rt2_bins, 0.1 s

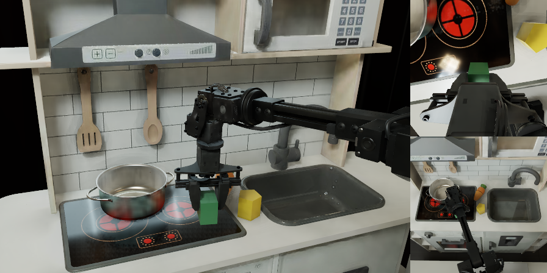R 300 96 128, 0 1 -100, -28 -96 -1, 26. Camera -187 336 455, 83 -40 -38, -42 -91 3

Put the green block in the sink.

0 128 127 136 128 128 127 255
